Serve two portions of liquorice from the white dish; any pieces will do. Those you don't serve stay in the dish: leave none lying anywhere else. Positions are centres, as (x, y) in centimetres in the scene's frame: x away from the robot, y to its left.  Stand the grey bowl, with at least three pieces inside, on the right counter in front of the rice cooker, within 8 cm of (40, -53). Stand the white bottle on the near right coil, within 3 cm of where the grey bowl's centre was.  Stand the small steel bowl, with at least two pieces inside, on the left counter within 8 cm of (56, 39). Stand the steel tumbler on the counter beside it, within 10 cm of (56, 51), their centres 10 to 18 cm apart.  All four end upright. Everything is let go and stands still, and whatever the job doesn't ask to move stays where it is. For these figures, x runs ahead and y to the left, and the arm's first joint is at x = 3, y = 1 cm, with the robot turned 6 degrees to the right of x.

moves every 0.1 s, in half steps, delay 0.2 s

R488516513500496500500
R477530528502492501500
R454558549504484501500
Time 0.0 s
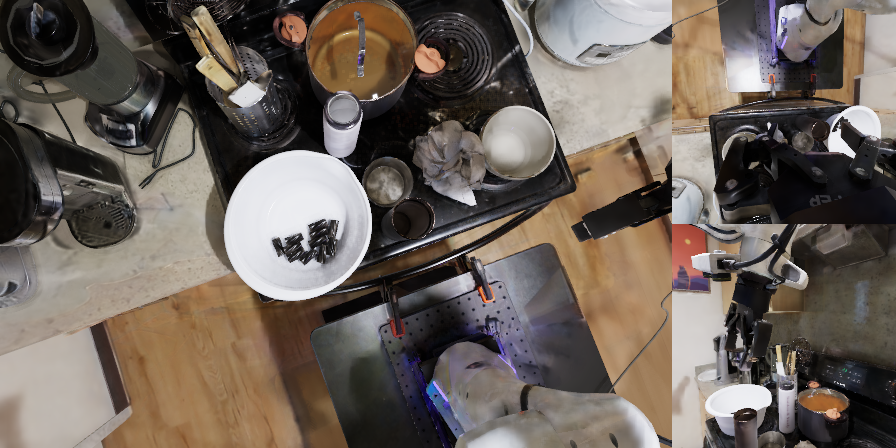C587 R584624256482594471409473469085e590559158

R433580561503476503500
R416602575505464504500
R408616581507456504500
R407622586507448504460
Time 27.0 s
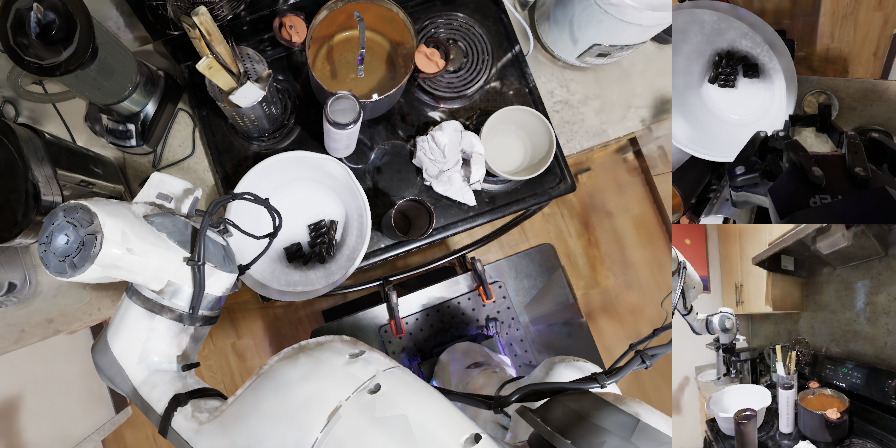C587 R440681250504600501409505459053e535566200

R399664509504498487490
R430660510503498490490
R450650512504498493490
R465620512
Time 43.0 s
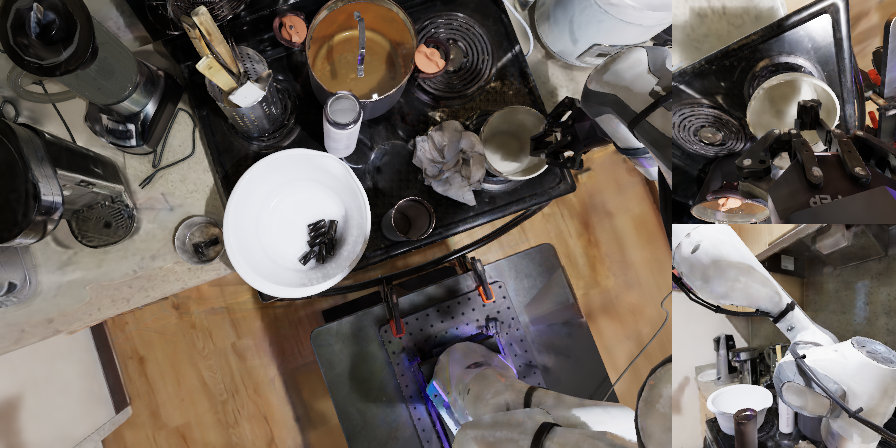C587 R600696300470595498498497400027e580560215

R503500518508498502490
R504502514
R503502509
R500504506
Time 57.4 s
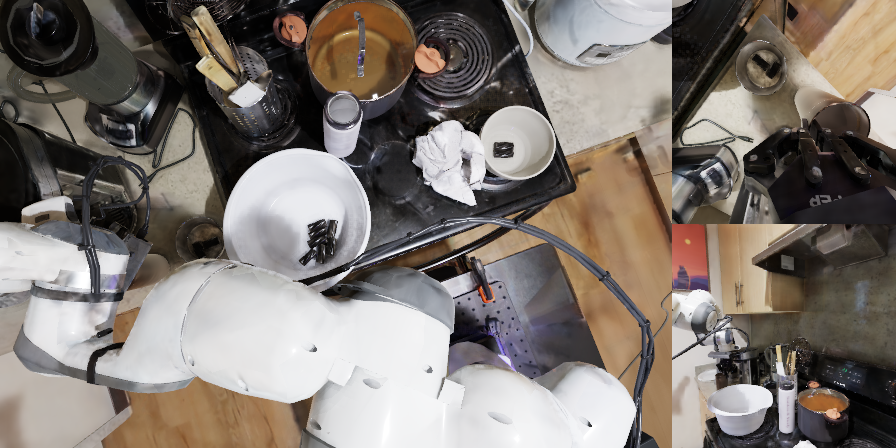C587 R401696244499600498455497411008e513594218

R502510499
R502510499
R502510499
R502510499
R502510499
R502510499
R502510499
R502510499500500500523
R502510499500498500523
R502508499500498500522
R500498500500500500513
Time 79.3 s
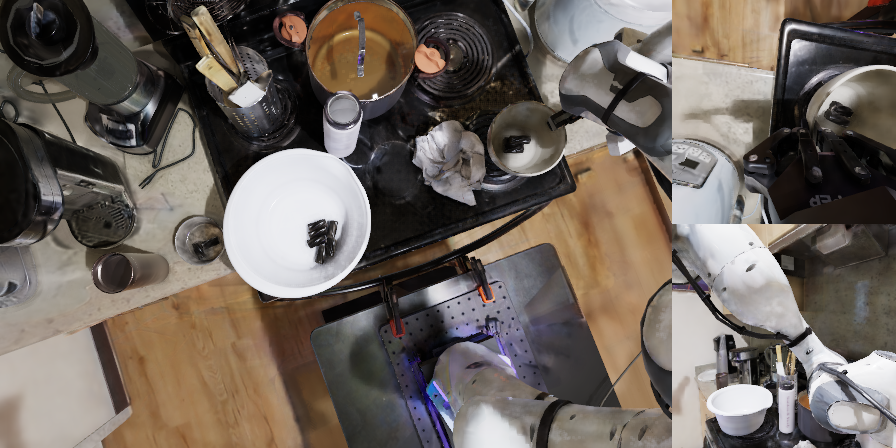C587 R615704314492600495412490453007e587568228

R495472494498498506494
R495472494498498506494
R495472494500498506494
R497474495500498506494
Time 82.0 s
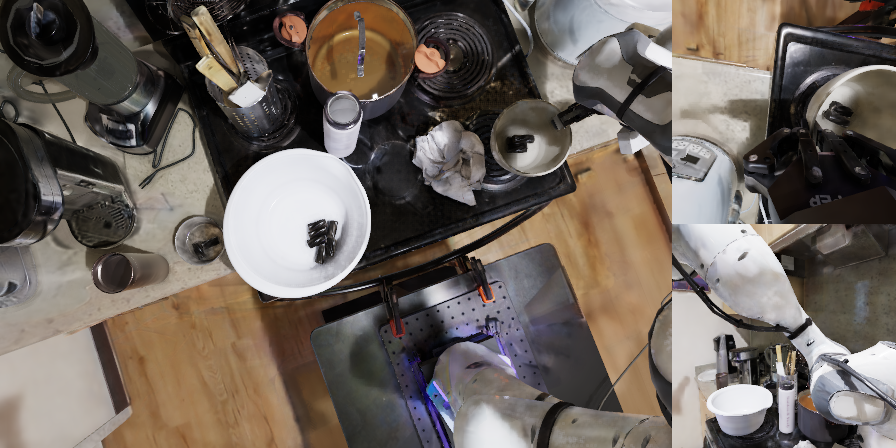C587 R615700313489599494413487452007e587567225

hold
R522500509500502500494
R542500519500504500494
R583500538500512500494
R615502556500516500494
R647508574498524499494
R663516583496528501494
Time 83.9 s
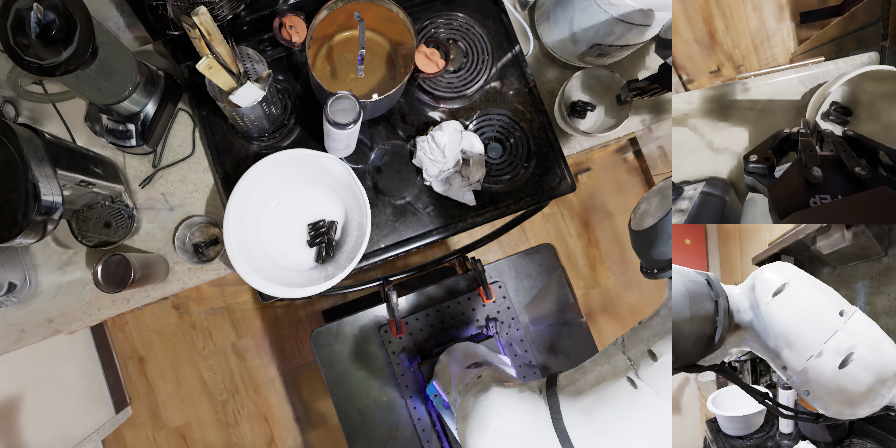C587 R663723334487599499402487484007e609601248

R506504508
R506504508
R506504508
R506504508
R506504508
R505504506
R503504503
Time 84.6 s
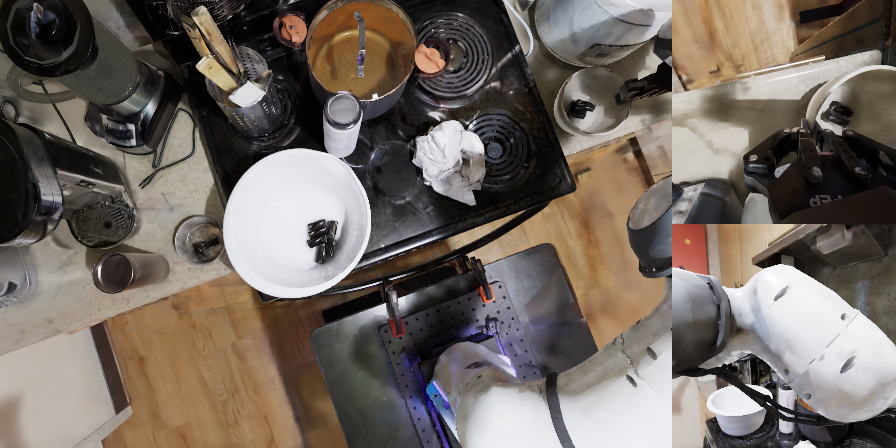C587 R663723335487599499402487485007e609602249

R501506498
R499506496
R499504496
R499504496
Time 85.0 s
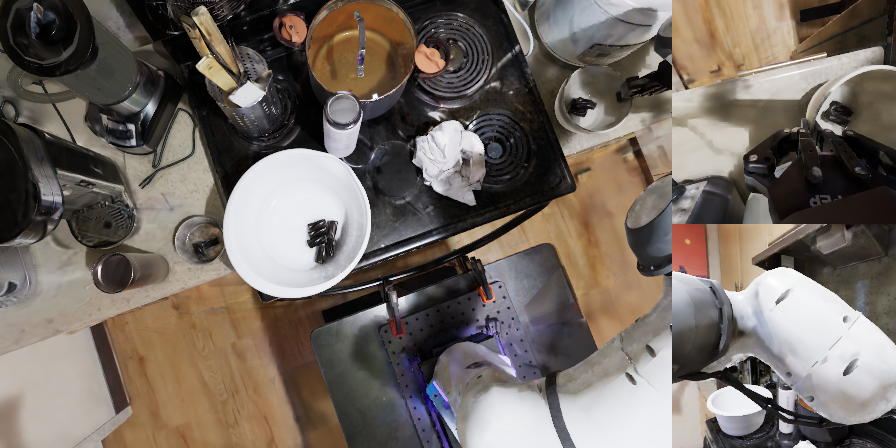C587 R663723336488599499402488485007e609603249

R499504496
R499504496
R499504496
R499504496
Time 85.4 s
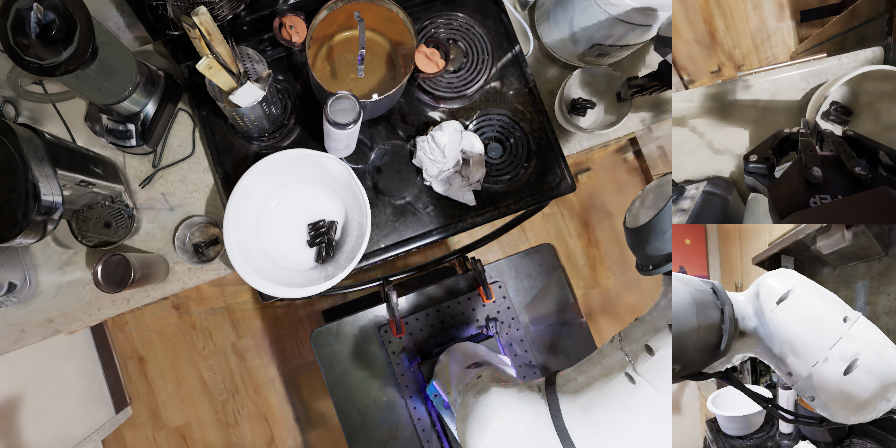C587 R663723336488599499402488485007e609603249

R499504496498498499528
R499504496498498499528
R499504496498498499526
R499500498500498500517
R500494500500498500509
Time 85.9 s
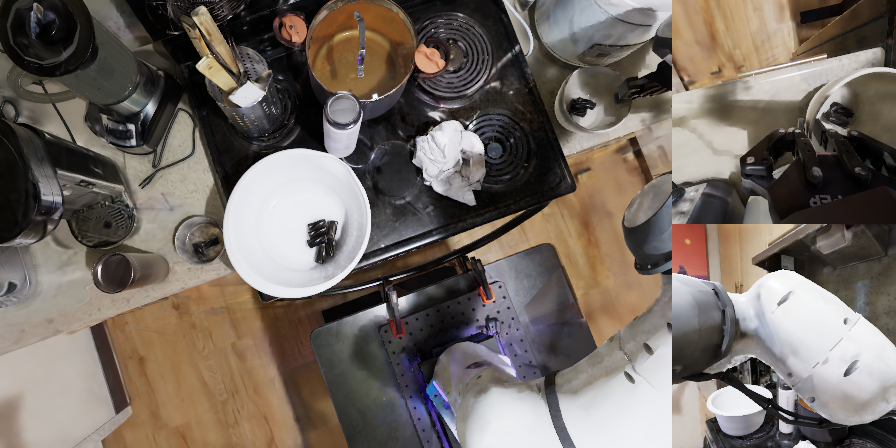C587 R663724335488599498402488485026e609604249

R501492502
R501492502
R500494500
R501496498
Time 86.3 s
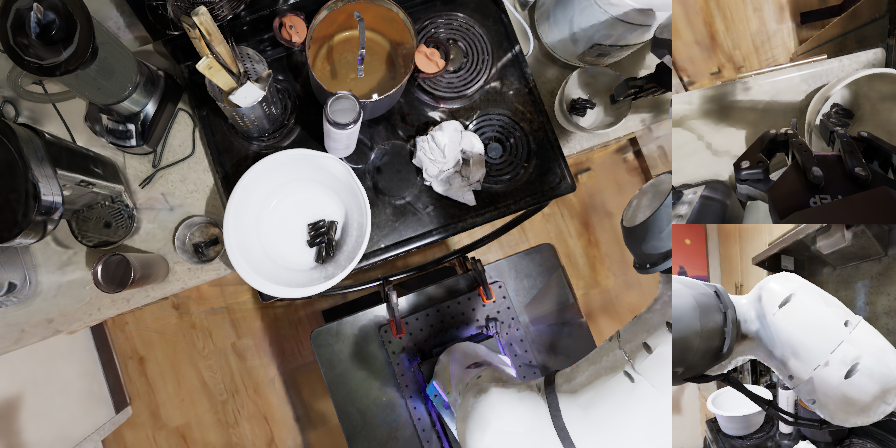C587 R663724335488599498402488485035e609604249

R499498498
R499498498
hold
R502474494
R502452492
R490422491
R476400489
R437386481
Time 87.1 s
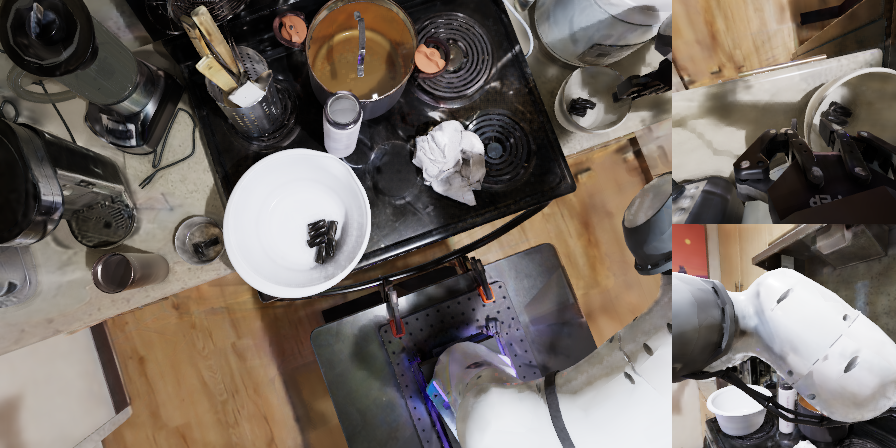C587 R664720336488599498402488484035e608601248

R402384470499502498500
R368390460
R348396451497506495500
R337406444499506496500
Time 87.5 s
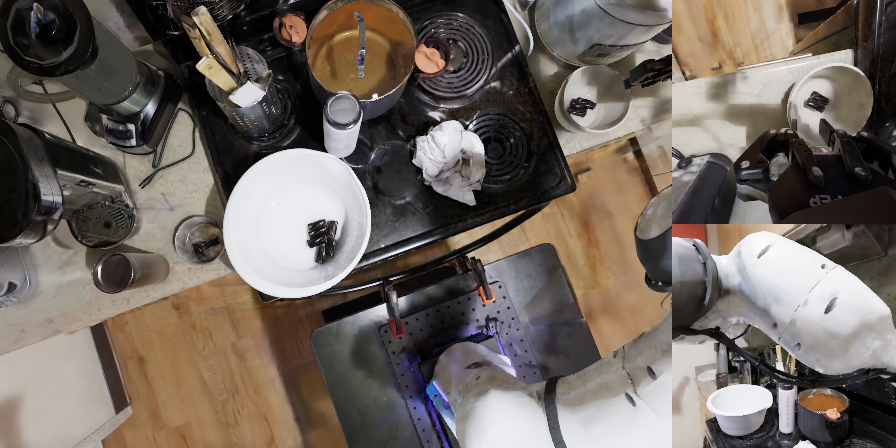C587 R655703337488599499402488482035e602590244

R336412441500506494500
R338424440502506494540
R340430443502506492540
R339442444504506493540
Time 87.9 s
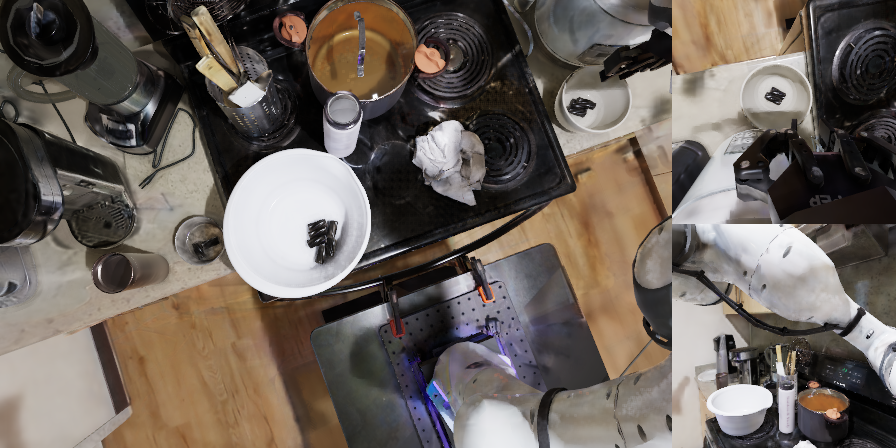C587 R630689333489599497402489482037e591576235

R339448446504506493540
R336458448506506494532
R336464450506506494523
R333472451506506494515
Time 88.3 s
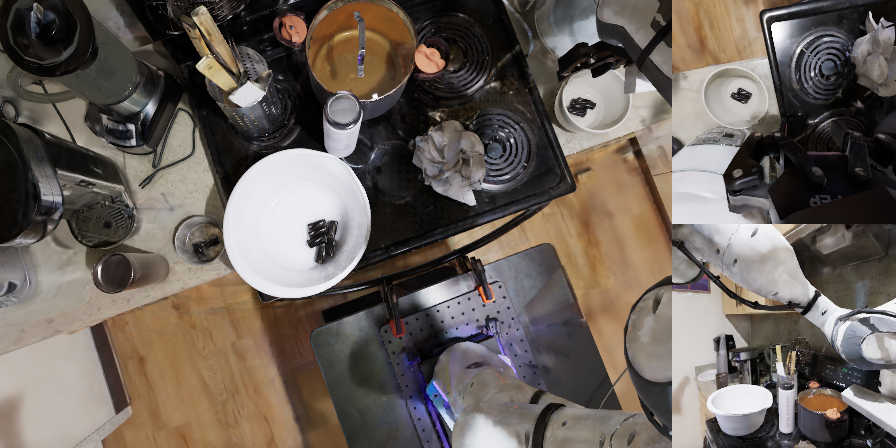C587 R603679327492600496402491483075e581565223

R332476453506506494506
R334480455506506494500
R335484458506506494500
R336486460506506494500
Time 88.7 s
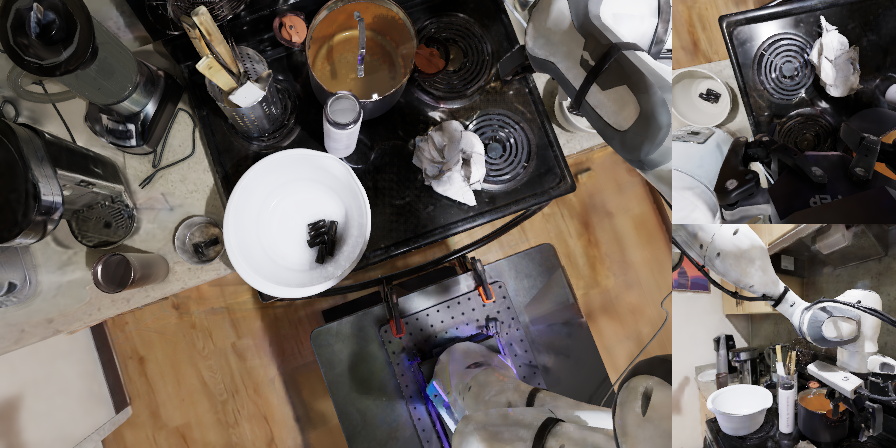C587 R580675323494600496402494483085e576561216

R336488462506506494500
R337488465508504494500
R337488465507504496500
R339484465506506495500
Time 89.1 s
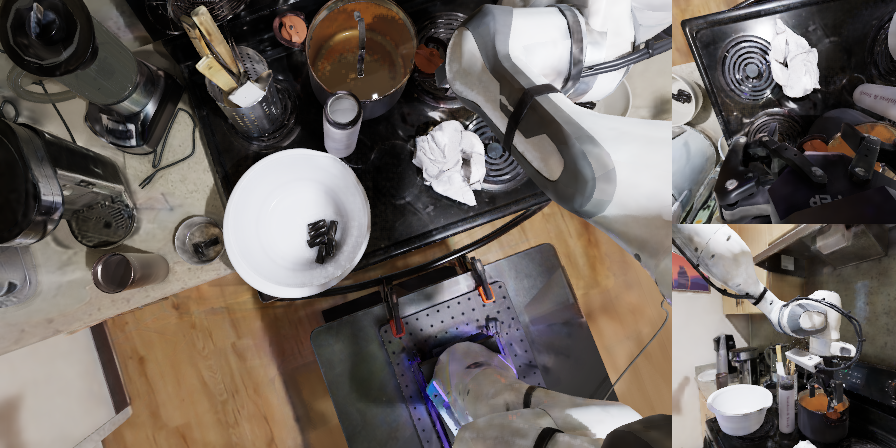C587 R554672318497600497402496483085e571559211

R341480466506506495500
R342474468506506495500
R346468471503504497500
R365466477
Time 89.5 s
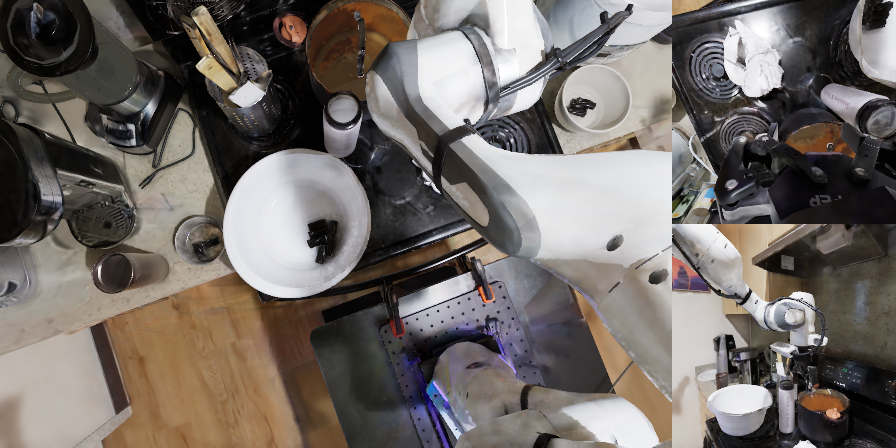C587 R529669313499600499401498483085e566558208

R384468483501506496500
R413486496501506496500
R436502505499506498500
R462514509
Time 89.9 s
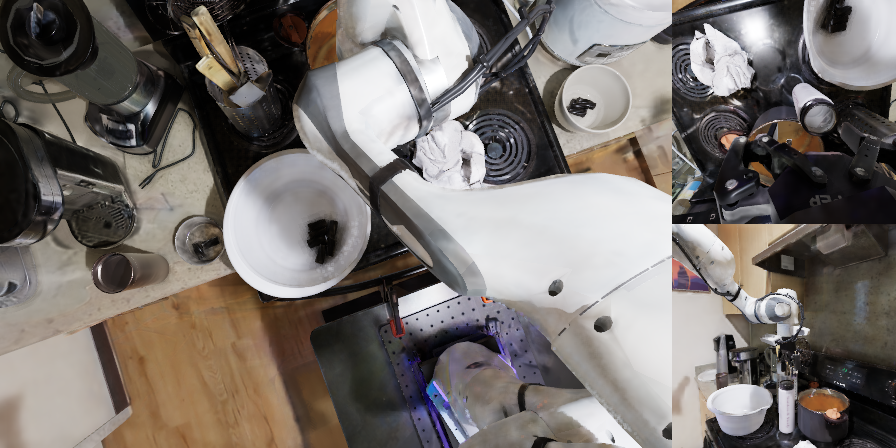C587 R509662309499600501401499483085e563558208

R480516511
R489514509
R490510505
R493506504
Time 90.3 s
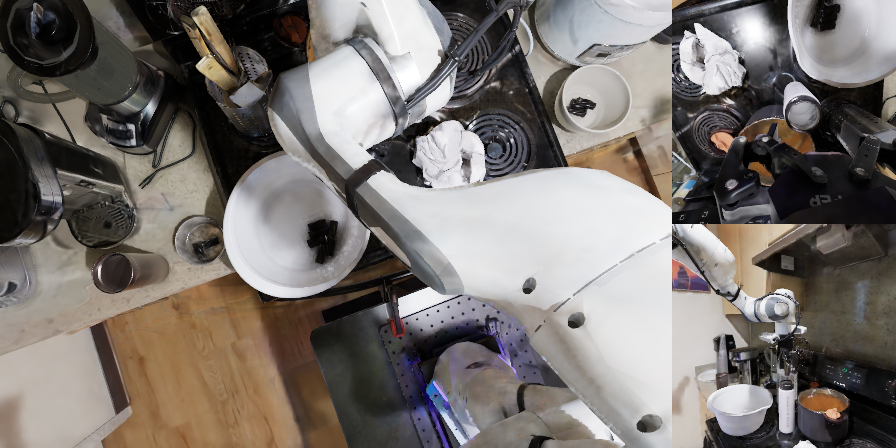C587 R506663310499600500401499484085e561559209

R493506502
R494504500
R496504499
R496502499
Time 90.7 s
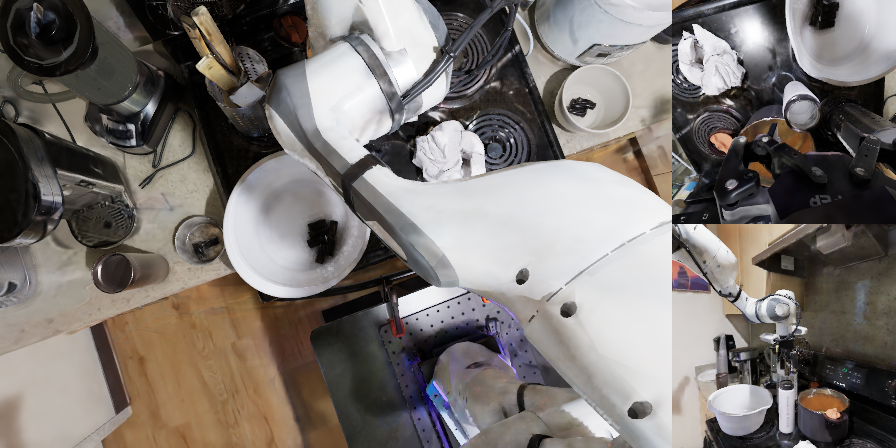C587 R505664310500600500401500485085e561560211

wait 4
R502518499
R504536499
R504556499
R504568499
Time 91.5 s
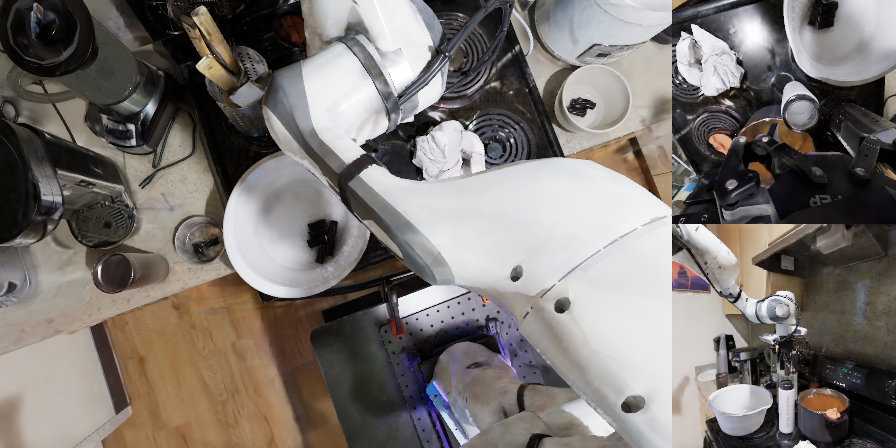C587 R505666310501600499401500485085e560560212

R504566501
R504558501
R504544501
R504534501506500502500
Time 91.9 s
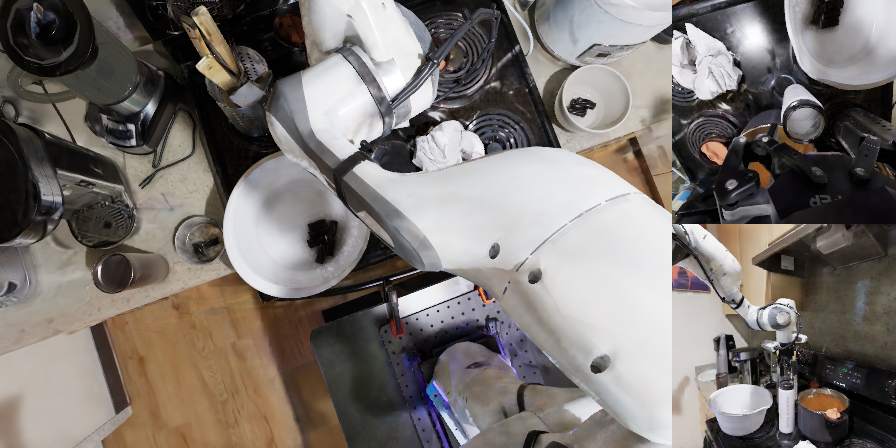C587 R505674310501600497401501485085e559562215

R506526502506500502500
R504522499506500502500
R507516496506500502460
R509510492506500502460
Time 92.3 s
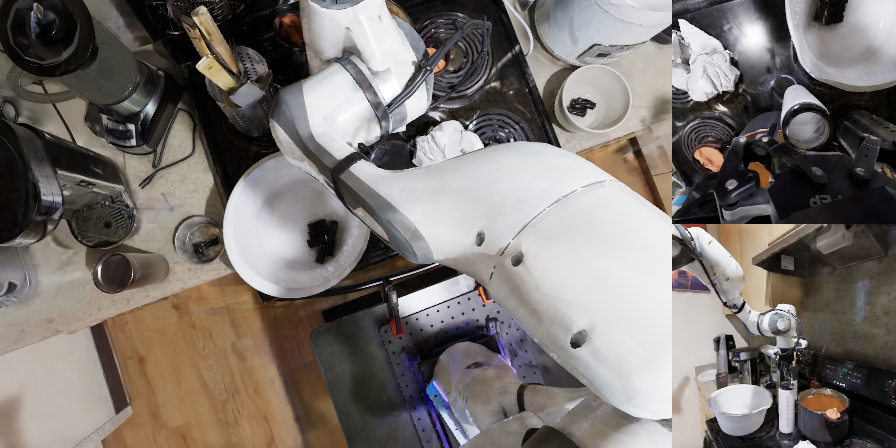C587 R505678310501600498401501485084e558563216

R508506494505500504460
R506502495505500504460
R506500495505500504460
R506500495505500504460
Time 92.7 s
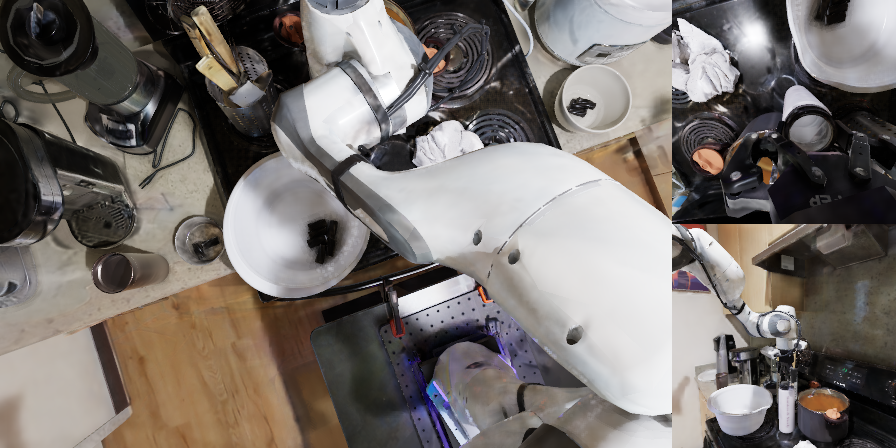C587 R505679310502600498401501485068e558563216

R507490492505500504460
R507480485505500504490
R505458483
R504438480
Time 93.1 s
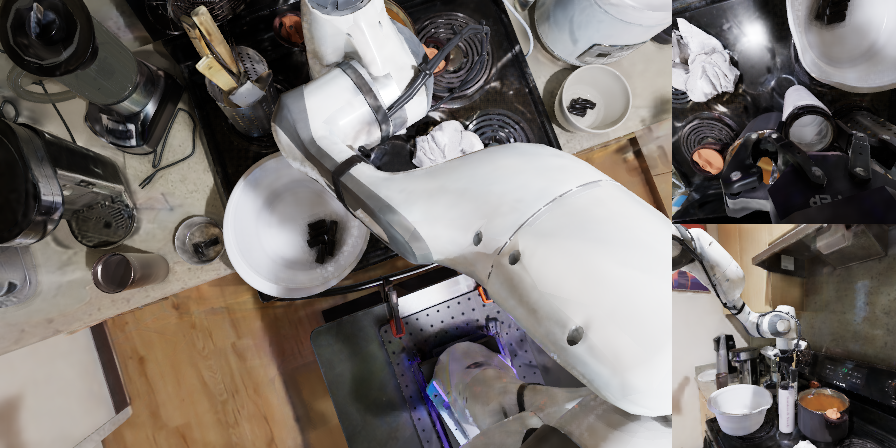C587 R505679309502600498401501485068e558562216

R502436486
R502446486
R502462486
R504476489
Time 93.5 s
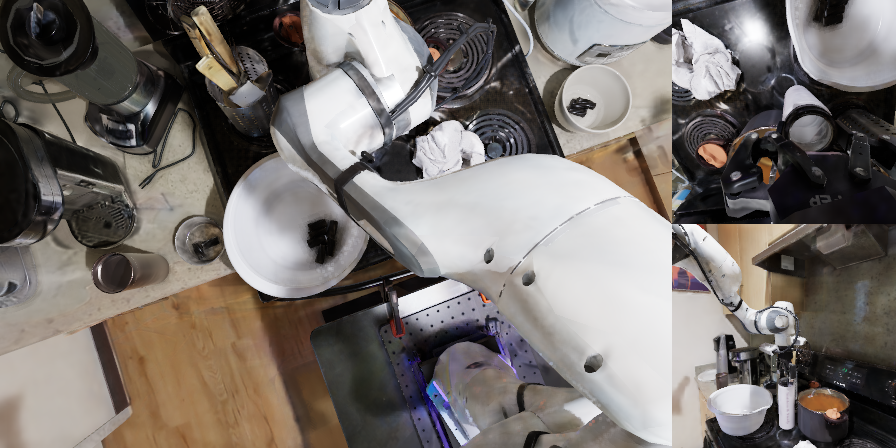C587 R505673309501600500401501484068e559561213

R504484489
R503486490
R503486490
R503486490
R503486490
R500488492
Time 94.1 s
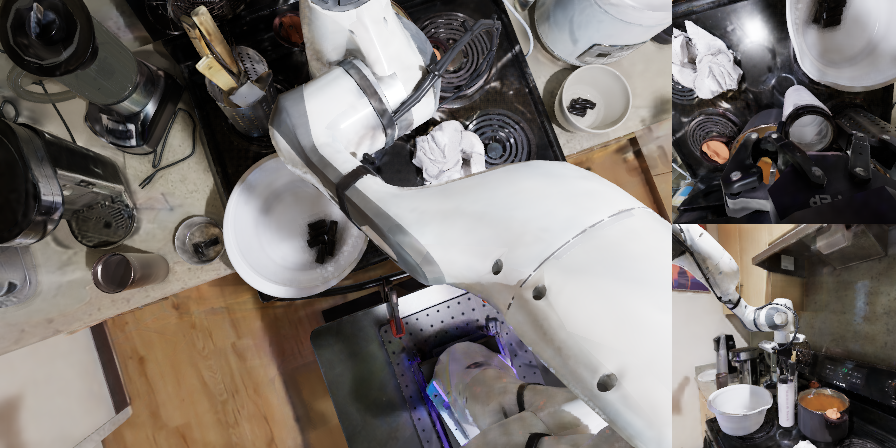C587 R505671309501600500401501484068e560560211

R500492492
R500498494
R499502496
hold
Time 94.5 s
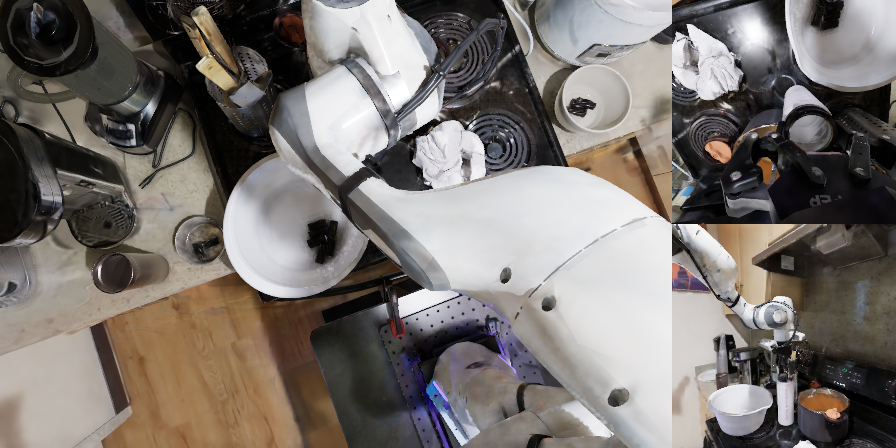C587 R505669308500600500401500485068e560560211

hold
hold
R499500504
R499500504
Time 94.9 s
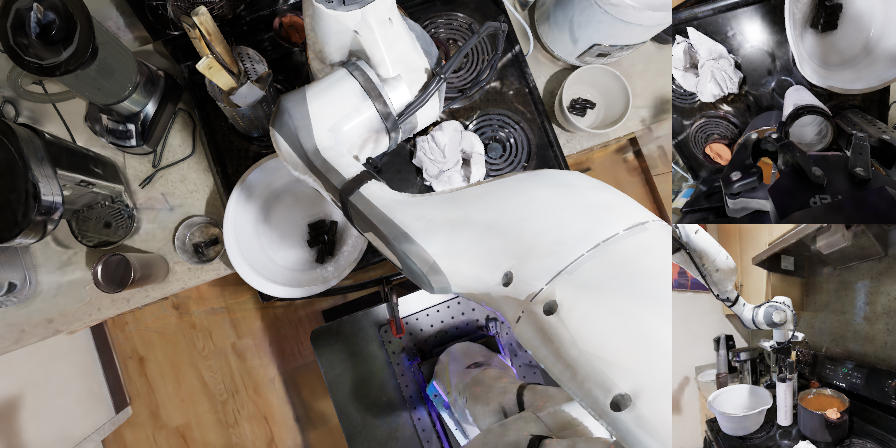C587 R505670307500600500401500485068e561560210

R499500504
R499500504
R499500504
R499500504
R514486496
R529470488
R557442478
R583420467
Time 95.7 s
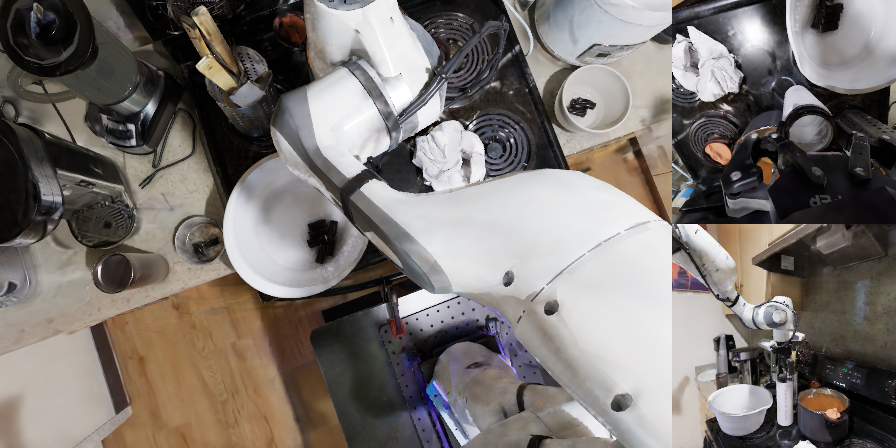C587 R506669307500600500401500485068e562559208

R610402461
R627392455
R642398460
R649408464
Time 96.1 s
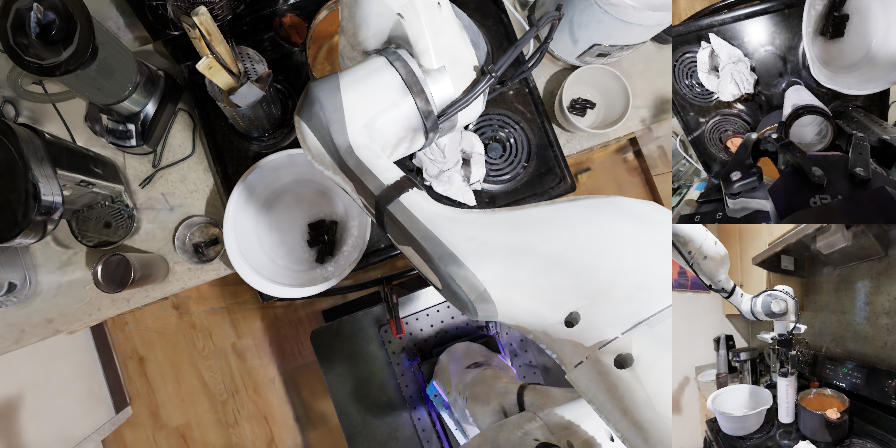C587 R519657305500600500401500484068e567556200

R656428477
R659446488498498499490
R661460499
R663466506
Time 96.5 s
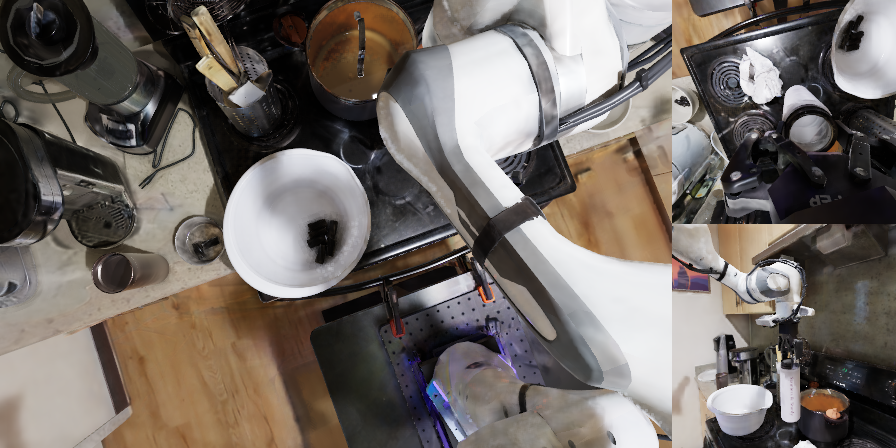C587 R541643303499600501401499484068e574554189

R663466506
R666464505500498494490
R658472509500498492490
R654484516500498492490
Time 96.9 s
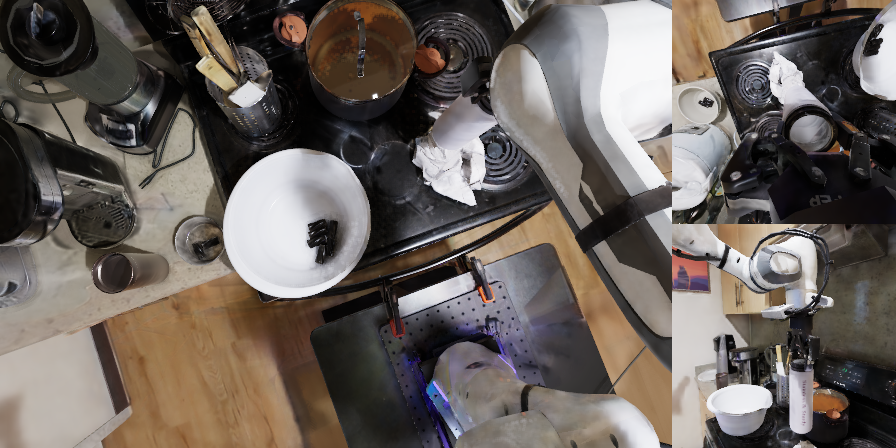C587 R568638304497600501401497484068e578554185

R633520516499498491490
R617552513497498491490
R592598514497498491490
R573638516499496491490
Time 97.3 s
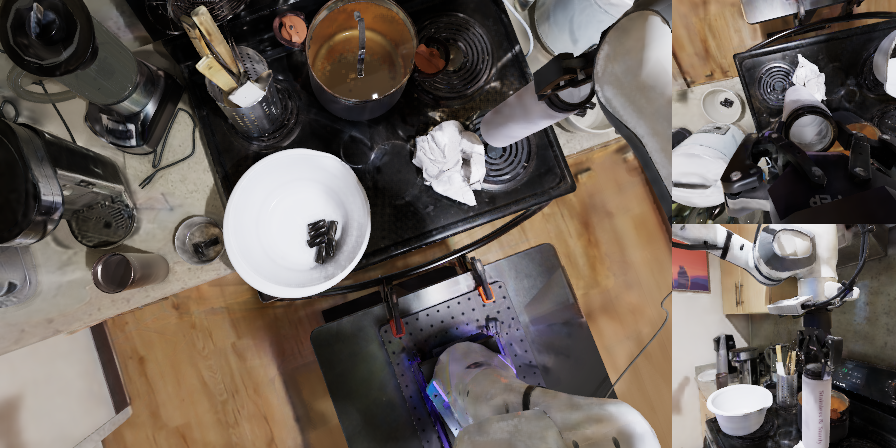C587 R585638304496600501401496484068e580554185

R550652513499496491490
R536652511499498491490
R522626509500498492490
R516600509502498494490
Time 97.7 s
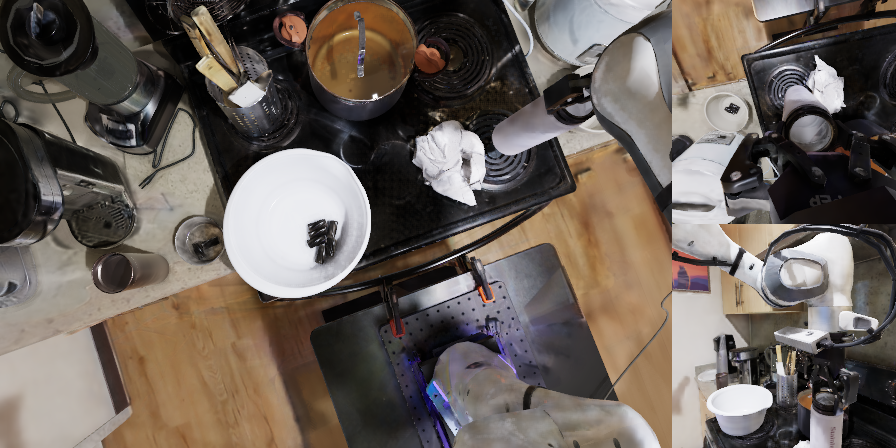C587 R593658304497600500402497483068e580554191

R514572510
R512552510
R509538505
R508530502
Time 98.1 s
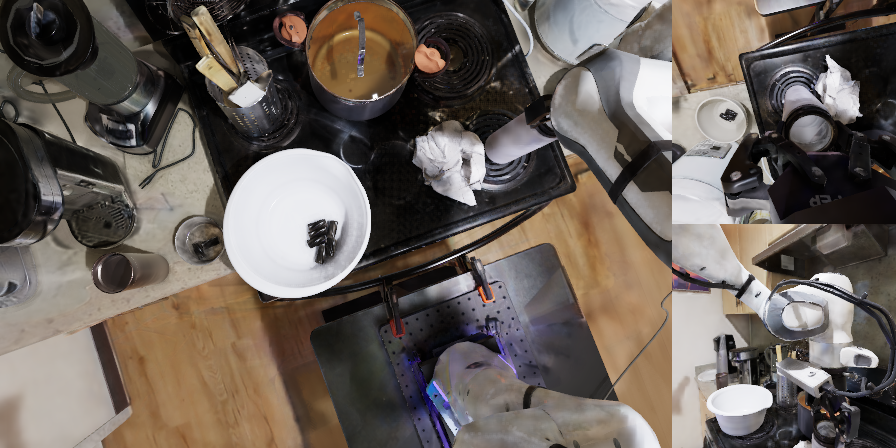C587 R594671304499600499402499482068e579555197

R506522502
R507514504
R506510506
R506508506
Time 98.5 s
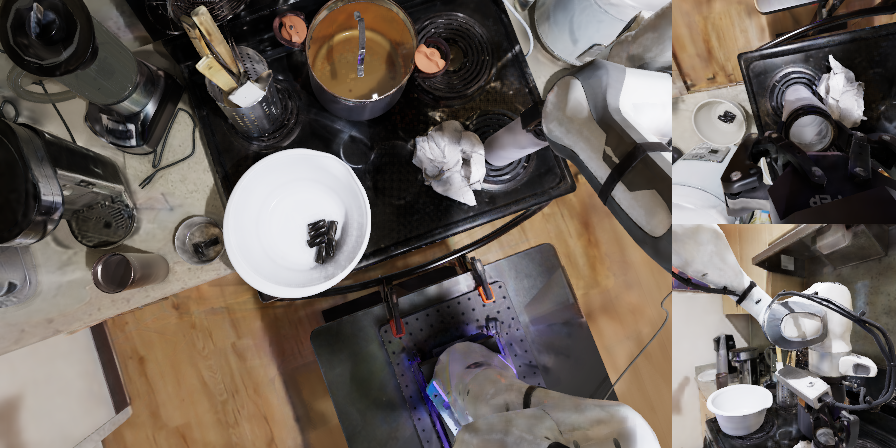C587 R594674304499600499402499482068e579555198

R506508506
R506508506
R506506506
R505506506
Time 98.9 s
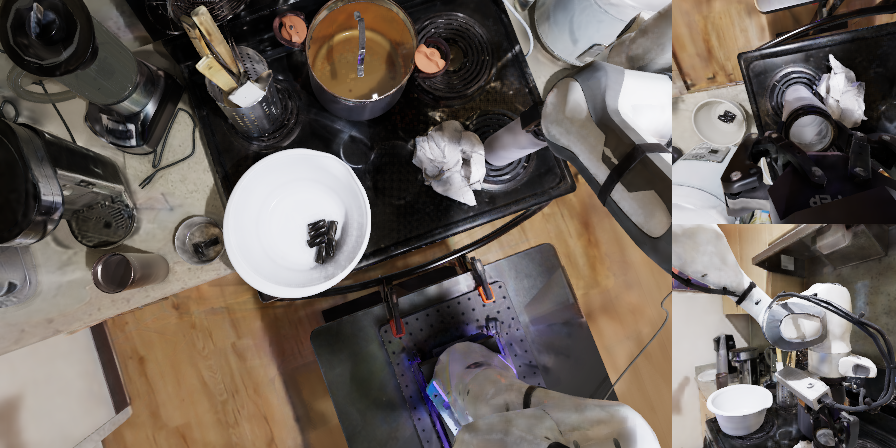C587 R595674304499600500402499482068e579555198

R501504504
hold
hold
hold
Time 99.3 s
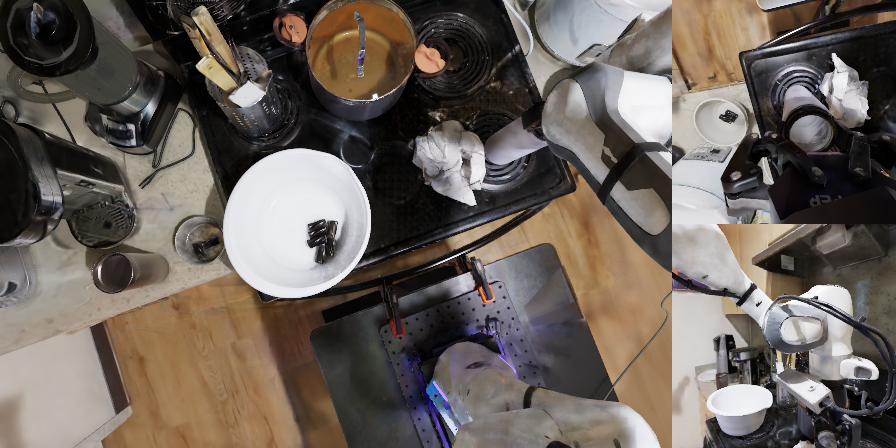C587 R595675305500600500402500482068e579555198

hold
hold
hold
R502500501500502500518
R502500501500502500518
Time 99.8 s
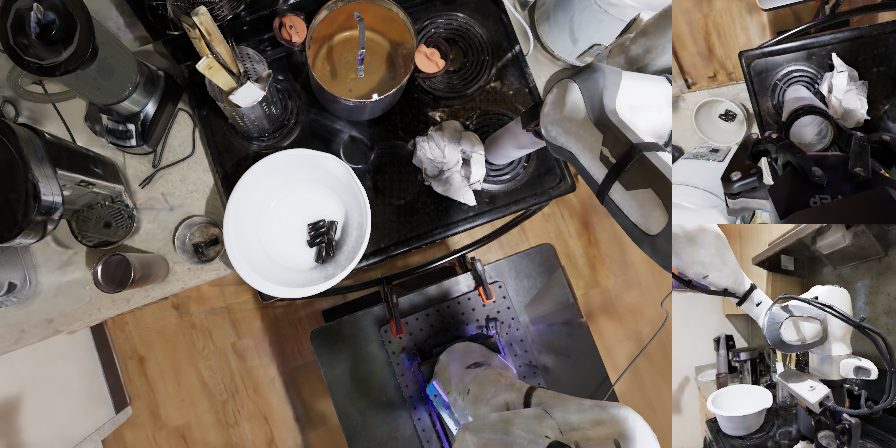C587 R595675305500600500402500481068e579555198

R500500500500502500518
R500500500498502499512
hold
hold
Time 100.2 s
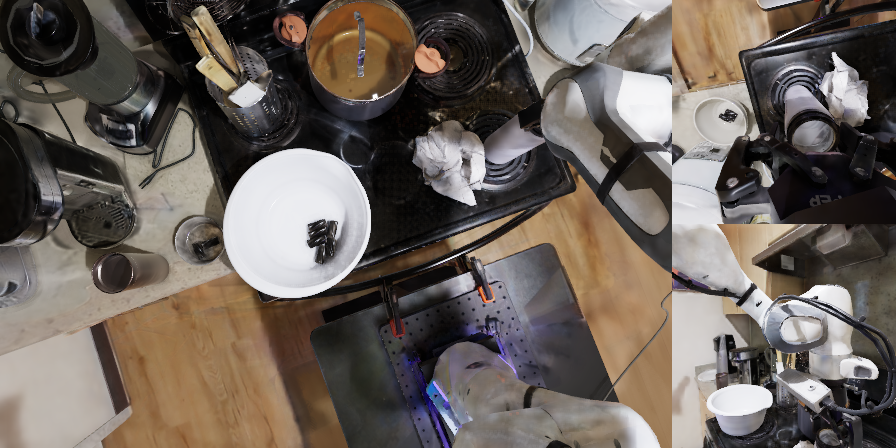C587 R595675305500600501402500482086e579555198

hold
hold
hold
hold
hold
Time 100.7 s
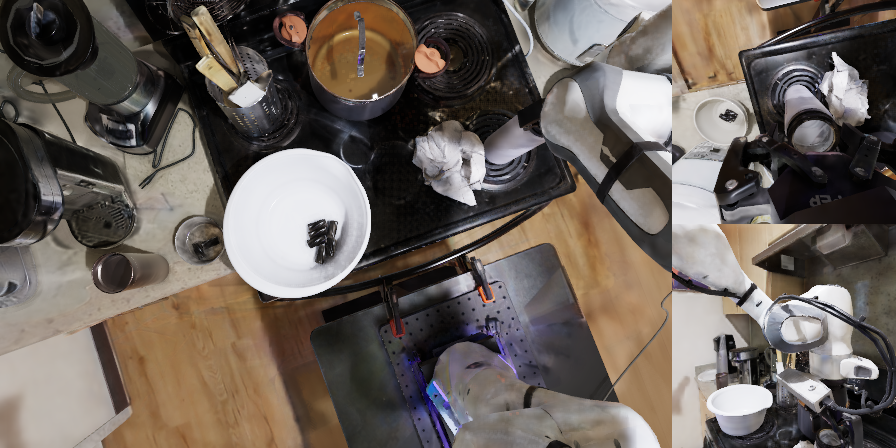C587 R595675305500600501402500482086e579555199

hold
R500480494
R499464491
R499440489
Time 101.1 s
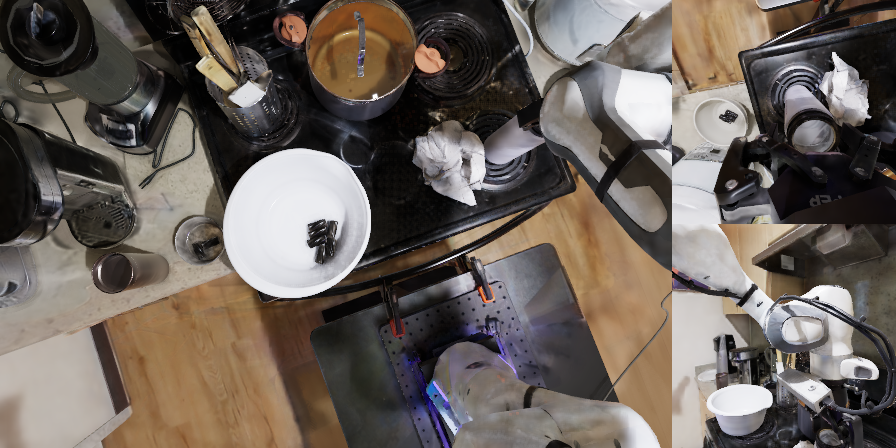C587 R595675305500600500402500483086e579555199

R498424485
R496406465
R495398448
R495398436
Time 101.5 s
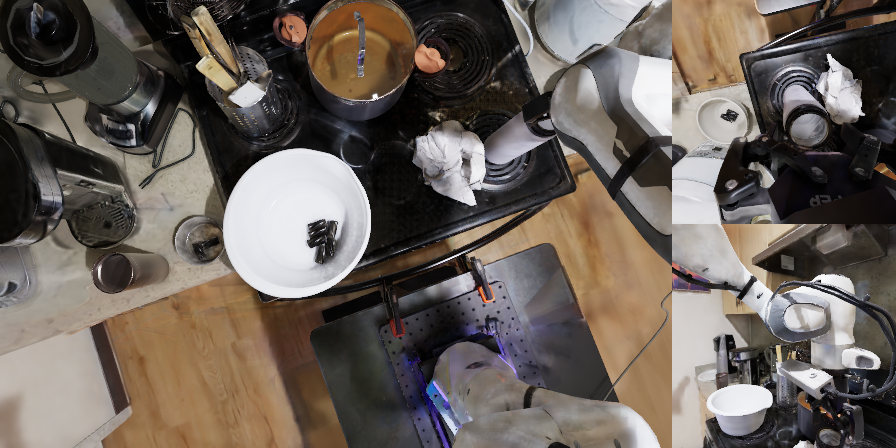C587 R594667304499600499401498483086e579555194

R494404429
R497422441504498495500
R500442452504498495500
R504470466
